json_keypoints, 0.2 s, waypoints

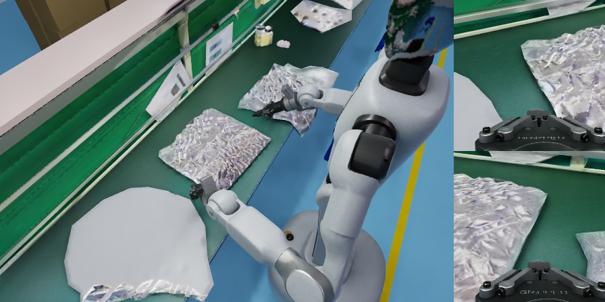R 495 -243 55, 77 18 -61, 23 -97 1, 0. L 517 254 75, 72 -36 -60, -44 -90 0, 0. Camera 47 786 1119, 32 -55 -77, -86 -50 0
{"right": {"points": [402.1, -264.2, 128.4, 492.6, -233.2, 55.3, 497.2, -252.7, 55.5]}, "left": {"points": [430.7, 296.7, 146.6, 512.5, 245.1, 74.9, 521.4, 263.0, 75.0]}}

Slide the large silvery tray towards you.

{"right": {"points": [416.8, -255.1, 116.9, 507.1, -224.1, 43.4, 511.6, -243.6, 43.5]}, "left": {"points": [453.1, 291.1, 131.4, 533.6, 238.6, 58.8, 542.6, 256.4, 58.7]}}
